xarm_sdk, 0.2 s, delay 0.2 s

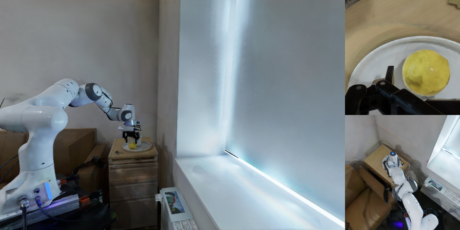R 727 288 111, 10 4 -99, -37 93 0, 88. Camera -204 -844 553, 79 59 -13, 60 -80 2
arm.set_servo_cartesian([726.8, 288.2, 110.9, -179.9, 5.9, -158.1])
arm.set_gripper_position(849)

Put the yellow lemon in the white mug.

arm.set_servo_cartesian([743.6, 294.9, 85.0, -180.2, 7.8, -158.4])
arm.set_gripper_position(848)
